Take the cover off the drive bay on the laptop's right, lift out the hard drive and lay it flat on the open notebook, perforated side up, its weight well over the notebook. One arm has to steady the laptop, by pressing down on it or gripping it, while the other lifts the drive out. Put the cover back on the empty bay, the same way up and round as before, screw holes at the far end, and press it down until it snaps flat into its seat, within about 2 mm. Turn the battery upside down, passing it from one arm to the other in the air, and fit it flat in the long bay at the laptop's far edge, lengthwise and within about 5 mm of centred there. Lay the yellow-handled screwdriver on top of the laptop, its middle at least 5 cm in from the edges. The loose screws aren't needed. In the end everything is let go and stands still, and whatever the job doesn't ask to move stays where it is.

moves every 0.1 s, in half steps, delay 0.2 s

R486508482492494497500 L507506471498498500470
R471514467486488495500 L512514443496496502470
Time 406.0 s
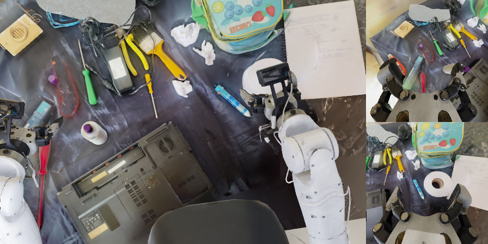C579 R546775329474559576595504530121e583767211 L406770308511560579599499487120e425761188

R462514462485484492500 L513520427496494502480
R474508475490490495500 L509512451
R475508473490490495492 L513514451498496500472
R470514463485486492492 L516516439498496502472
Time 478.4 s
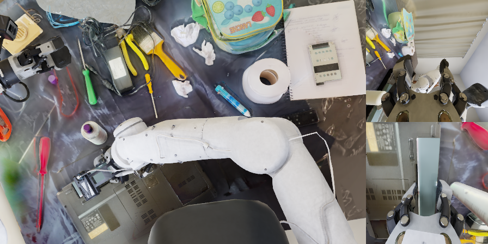C579 R444809273459589480447494585048e536708279 L432739339589505546508400495066e392723234

hold
hold
hold
hold
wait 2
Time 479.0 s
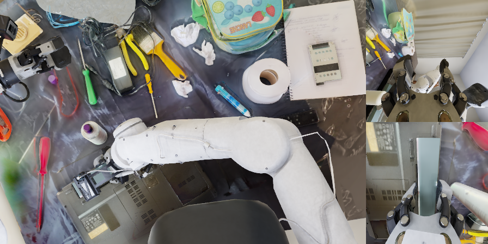C579 R444809273459589480447495585048e536709279 L432739339589505546508400495066e392723234

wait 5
R500500502500500500514
R500500500500500500509
R500500500500500500505
hold
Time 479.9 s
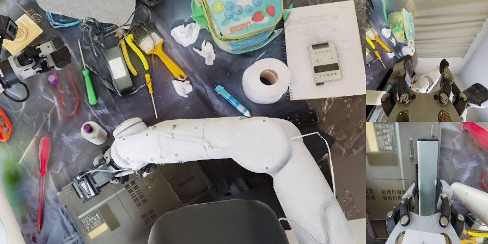C579 R444808273459589480447495585054e536709279 L432739339589505546508400495066e392723234

hold
hold
R500496502496500500500
R497490506494500499500
R495492506496500500484
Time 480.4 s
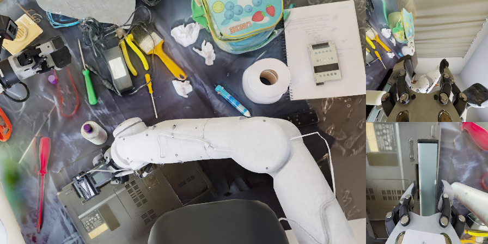C579 R444808273459589479447496585057e536709279 L432739339589505546508400495066e392723234

R496496502498500500484
R498500498500500500475e508516501
R498500498500500500483e510518501
R498500496498500502474
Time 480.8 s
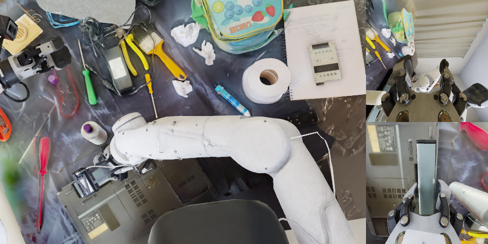C579 R444807274459588478447497585039e536709279 L432739339589505546508400495066e392723234

R498500498500500500482
R502506500500500500490
R500508500
R500510500
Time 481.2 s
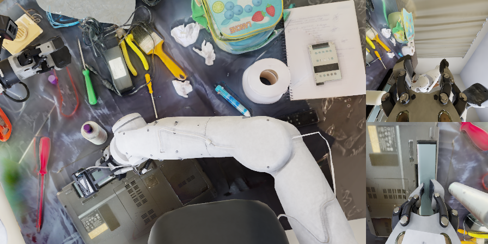C579 R443807274459588477447497585011e537711279 L432739339589505546508400495066e392723234

R502512500e506524497
R500508498e506522499
R502506498
R504506498
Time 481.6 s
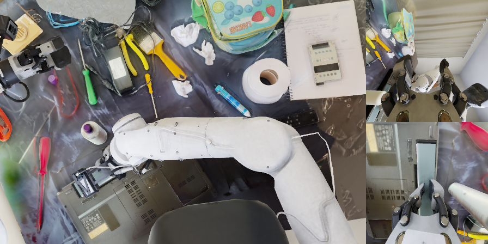C579 R443808274458588477447497585010e537713279 L432739339589505546508400495066e392723234

R504506498
R504506498
R504506498
R504506498
R504506498
R504506498
R504506498
R504506498
R504506498
R504506498
R518480498496502496500
R532456497495504493500
R545448517487510489500
R553458531478514482500
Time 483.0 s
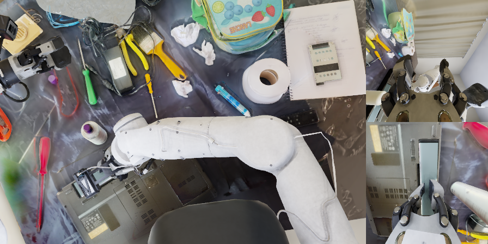C579 R446805273460588475448501586010e540712280 L432739339589505546508400495066e392723234

R531478529487510489500
R529478531487512489500
R545472529478516480500
R533480533487512487500
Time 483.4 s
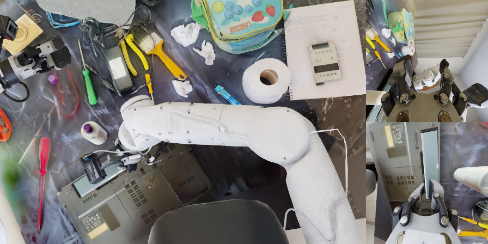C579 R455799276468588466456518588010e544707283 L432739339589505546508400495066e392723234

R533480531487510489500
R547472529478514482500
R533480531487512487500
R531484531489512489500
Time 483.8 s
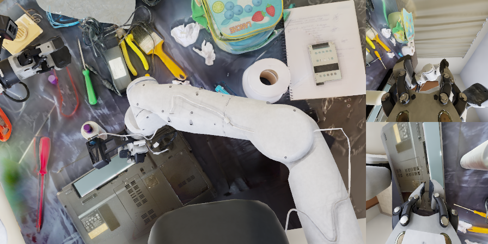C579 R463794282476586456468536588010e545706283 L432739339589505546508400495066e392723234

R543478528481516484500
R546478539484522482500
R542482538485524484500
R537488536487524487500
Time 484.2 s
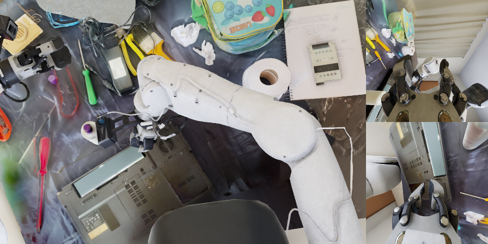C579 R471789287479584449483548586010e546705284 L432739339589505546508400495066e392723234

R533492535489526487500
R527496531493528489500
R523500530497528492500
R519504528501530492500
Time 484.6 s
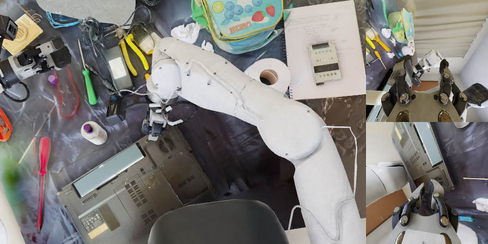C579 R476787293477582447501555584010e549705284 L432739339589505546508400495066e392723234

R514508525505530494500e529474507
R510512523509530495500e531470507
R512516525511532493500
R504518522513534495500
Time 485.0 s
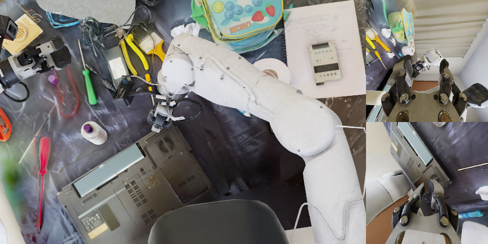C579 R478788300469584456525552582010e555702286 L432739339589505546508400495066e392723234

R500520520514532497500
R498520518516532498505
R500520518516532498505
R498520518514532497505
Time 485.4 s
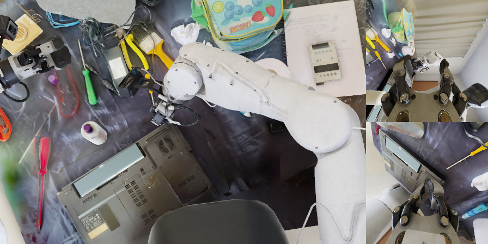C579 R477792305462588472545544578011e560699287 L432739339589505546508400495066e392723234

R496520518514534497500
R494520516514534497500
R495520514514532499500
R494520516514532499500
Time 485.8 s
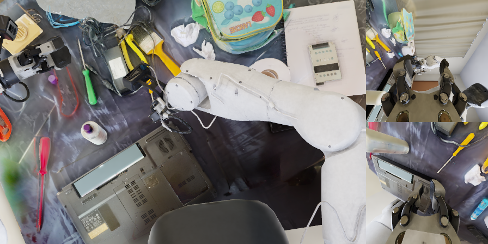C579 R477796311460592497567532567016e564698287 L432739339589505546508400495066e392723234

R495522514514532497500
R491520513514534499500
R487520511514532499500
R487522511512532499505
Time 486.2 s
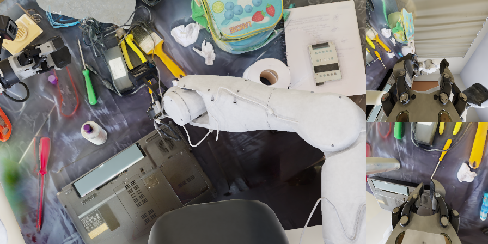C579 R476800316463591516581524553016e564701287 L432739339589505546508400495066e392723234

R487522509512532499505
R489522511514532499500
R487520509512530501500
R488516503506520501500e475518493
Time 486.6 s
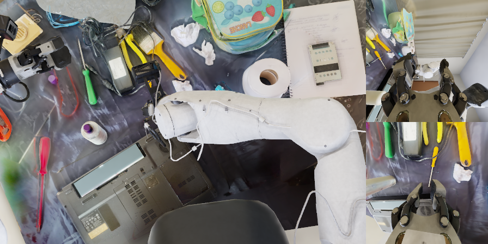C579 R475804322472588538594516531020e561708286 L432739339589505546508400495066e392723234

R492512503500510502500e476494500
R497506512
R501506514502504500500
R497508510
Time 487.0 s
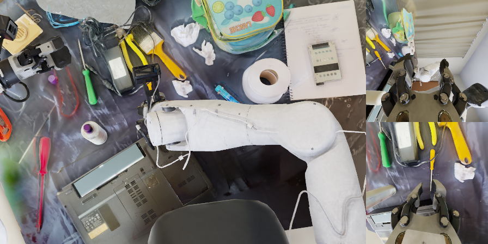C579 R474807323476587543596516522020e557712285 L432739339589505546508400495066e392723234

R495510508500502500500e482492498
R497508508502502500500e480488500
R497502508
hold
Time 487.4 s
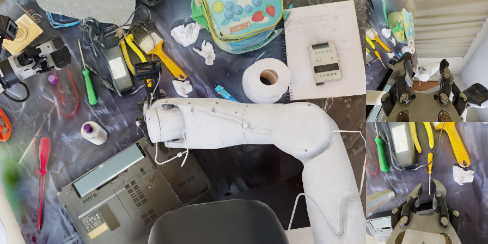C579 R474808325477587545597515520020e555711285 L432739339589505546508400495066e392723234

R496500498
R496500498
R496500498
hold
hold
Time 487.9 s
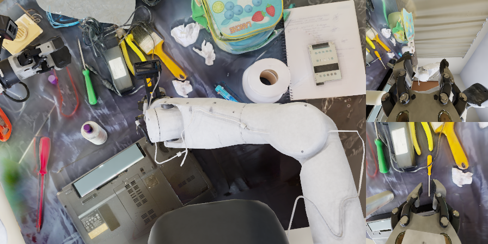C579 R474808326477586545597515520020e554710285 L432739339589505546508400495066e392723234

hold
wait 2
R501518512505500494500
R500532522509500491500
R497530512505500490500
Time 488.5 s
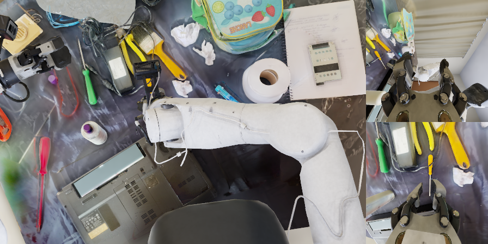C579 R474809327478586546597514520020e552711284 L432739339589505546508400495066e392723234

R497526510505498492500e465502490
R499522514507498493500e465500490
R501518514507498493500
R497514510
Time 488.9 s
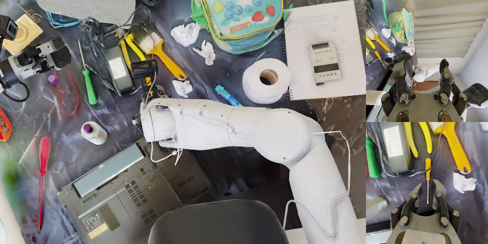C579 R474815330483585550597507521020e547713282 L432739339589505546508400495066e392723234

R498512504
R497512506
R496510504
R496510504
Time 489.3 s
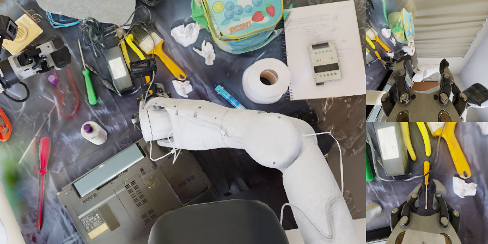C579 R474817332484585551598506521020e544714281 L432739339589505546508400495066e392723234

R498514502
R500516500
R503514494e488500495
R505514488e490498497
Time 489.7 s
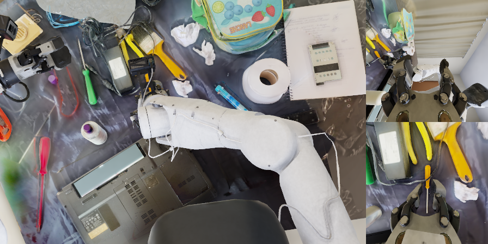C579 R472818334483584552597506522020e542715280 L432739339589505546508400495066e392723234

R505514488
R505514488
R505514488
R505514488
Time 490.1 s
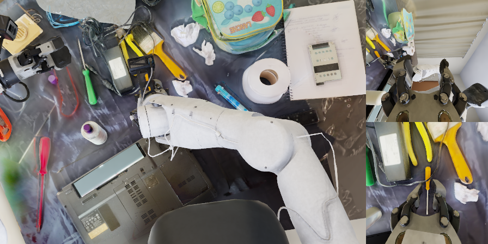C579 R472818335483584552597506522020e541715280 L432739339589505546508400495066e392723234

R505514488
R505514488
R507514487
R507514487
R507514489
R507514489
R507514487
R507508489
R507504491
R505504490496500498495
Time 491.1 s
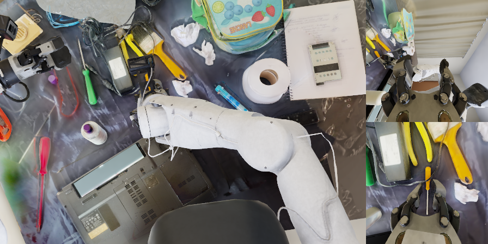C579 R472818335483584552597506522021e541715280 L432739339589505546508400495066e392723234

R505504492498500498495
R505504494
R503504494
R504504496
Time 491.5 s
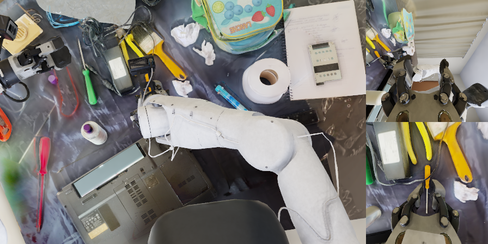C579 R473818334484584551597506522017e541714280 L432739339589505546508400495066e392723234

R504504498
R504502498500502498493
R502502498500502498494
hold
R496498500
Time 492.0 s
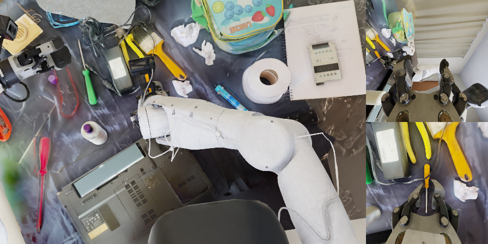C579 R473819333485585551598505521010e541714280 L432739339589505546508400495066e392723234

R496498502
R498498502
hold
hold
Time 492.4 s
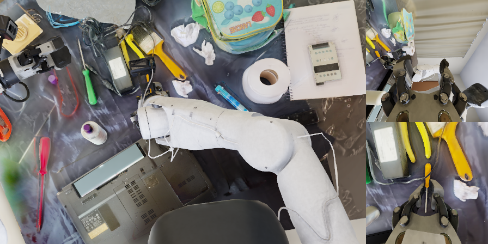C579 R473819333485585551598505521010e541715280 L432739339589505546508400495066e392723234

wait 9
R503494492500504500500
R503490486500508500500
R508494479498522502500
R512498477498532502500
R508504479498524500500
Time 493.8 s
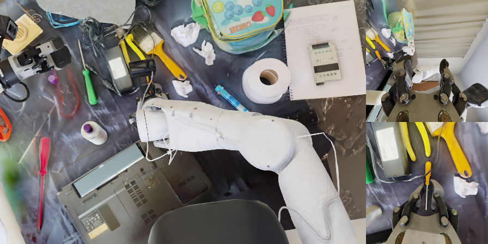C579 R474817332488584552599505516010e541715280 L432739339589505546508400495066e392723234

R506502480498518500500e488500495
R508500485500518500500e486492497
R503494488502514500500
R503498490500510500500
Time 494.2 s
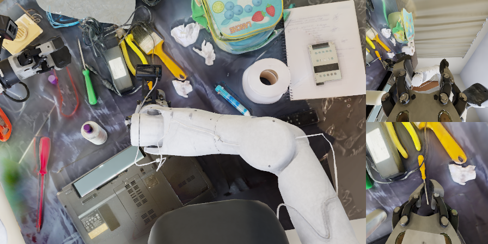C579 R476817328497585553600505498010e541717279 L432739339589505546508400495066e392723234

R503494492
R507488495e495472506
R504490498e493472505
R501492506
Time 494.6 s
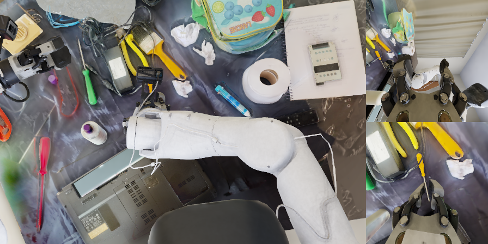C579 R476816326499585553600506492010e540717279 L432739339589505546508400495066e392723234

hold
hold
hold
R495502508484492498510
R488504515470484497510
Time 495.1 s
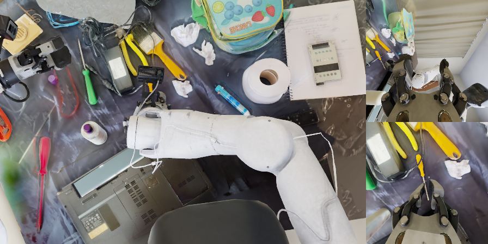C579 R477814326500584554600505492010e539713280 L432739339589505546508400495066e392723234

R491494533472482497506
R491496533472482497500
R495502530482488498500
R499506526492494499500
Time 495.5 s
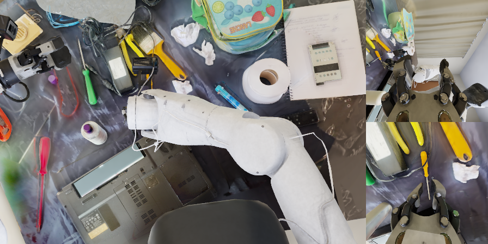C579 R474816327495594534600504503019e535710279 L432739339589505546508400495066e392723234

R501510508
R499510506
R498512504
R500514504
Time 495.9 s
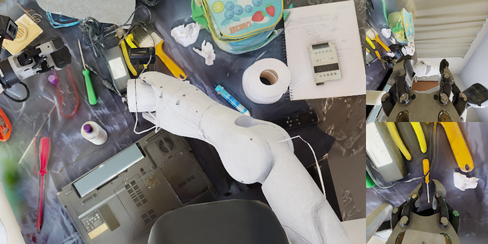C579 R473817331494596527600504507019e531712276 L432739339589505546508400495066e392723234

R500514504
R500514504
R500510500
R502506500
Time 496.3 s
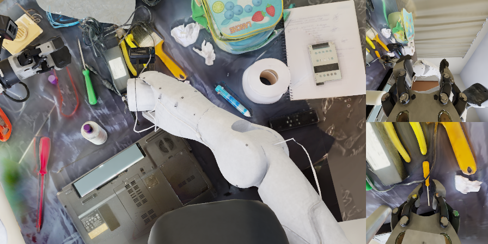C579 R473819332494596527600504508019e529715274 L432739339589505546508400495066e392723234

hold
hold
hold
hold
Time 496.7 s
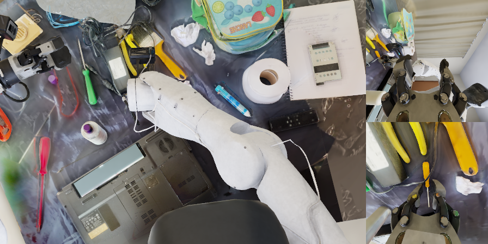C579 R473820332494596527600504507019e529717273 L432739339589505546508400495066e392723234

R502502498500500500481
R502500498500500500481
R502500500500500500491
R502500500500500500492
R500500500500500500492
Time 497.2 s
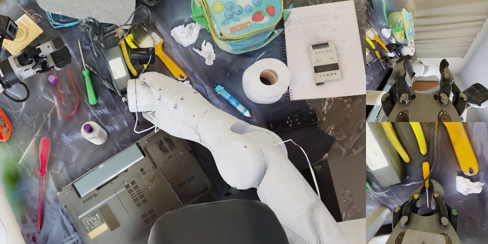C579 R473820332494596527600504508009e529716274 L432739339589505546508400495066e392723234

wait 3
R502492498
R503486494500502500492
R503486486500508500492
R504492482500510500492
R502498480500508500492
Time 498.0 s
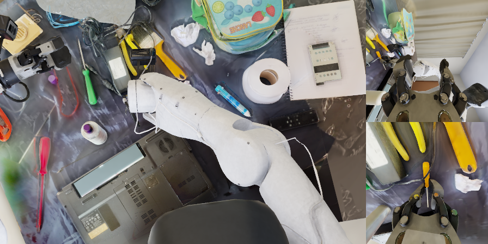C579 R474819331495596527600504506009e530714275 L432739339589505546508400495066e392723234

R501498490
R501496490500508500492
R505496492500514500492
R503498490500512500492
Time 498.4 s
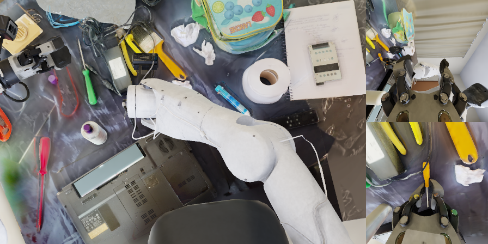C579 R475818328497596528600503499009e532712277 L432739339589505546508400495066e392723234

R503498488500512500492
R503498486500516500492
R501498488500514500492
R499500492
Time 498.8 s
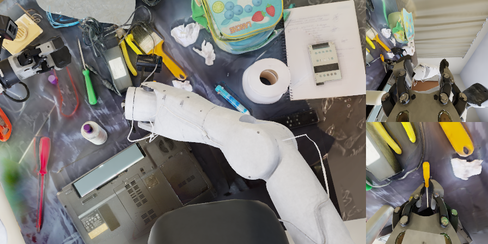C579 R476818326500596529599503489009e534713277 L432739339589505546508400495066e392723234

hold
hold
hold
R502488500500498500492
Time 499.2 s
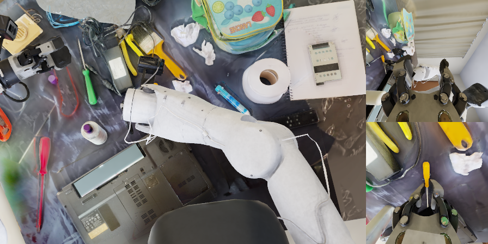C579 R476818325501596528599503486009e534713278 L432739339589505546508400495066e392723234

R502478500
R504454504500496500492
R504436502
R502440478500488502492
R499452452502482502492e517424512
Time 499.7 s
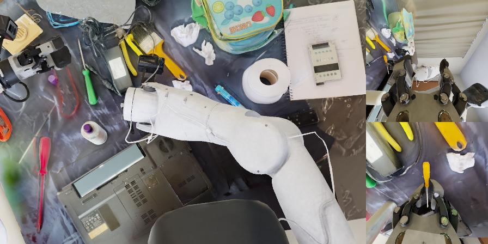C579 R477811324501596527599503488009e537706280 L432739339589505546508400495066e392723234

R499472454500486500492e500436502
R502484456502484496492
R498494441502480500492
R495500433500480502492
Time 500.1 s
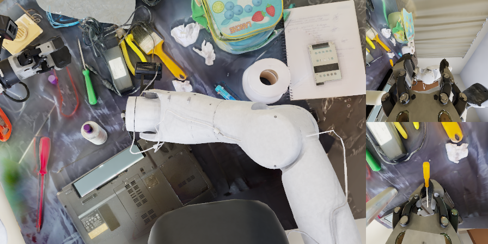C579 R477804316498596528600503497009e540696282 L432739339589505546508400495066e392723234

R496498435500482500492e491466493
R497498431500482500492e483464490
R498498438502482498492
R500500436500482498492
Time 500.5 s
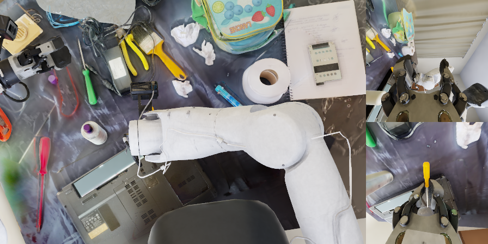C579 R476804301493596527599504512009e540691281 L432739339589505546508400495066e392723234

R497500429500480500492
R495500433500480502492
R495500433500480500492
R495498429500480500492e481488490
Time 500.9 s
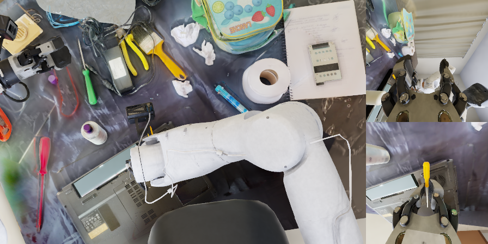C579 R476804290491596526597503523009e538688280 L432739339589505546508400495066e392723234

R495498431500482500492
R497500433500482500492
R495500429500480500492
R495500433500482500492
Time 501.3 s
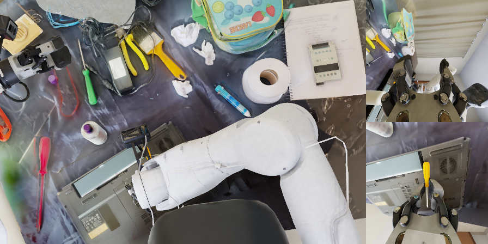C579 R475804275487596525593503536009e535687279 L432739339589505546508400495066e392723234

R496504443500486500492
R497510453500488500492
R496510459498490500492
R497508470498494500492e496520502
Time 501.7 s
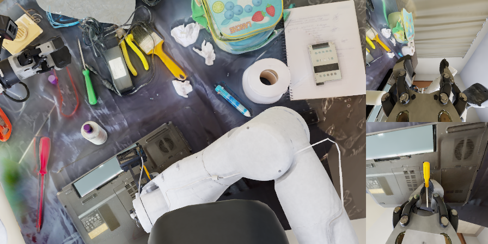C579 R474805265485596524589503545009e533687278 L432739339589505546508400495066e392723234

R498506482e502518504
R497510486
R497512490
R499512492
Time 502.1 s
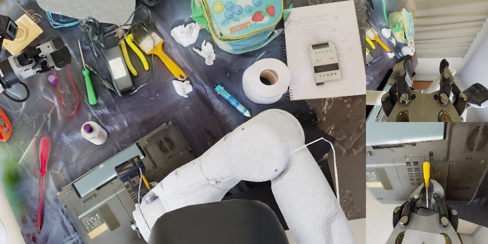C579 R474806259484596522588503548009e531690277 L432739339589505546508400495066e392723234

R499512492
R499510494
R498512496e502518502
R498514498e504520504
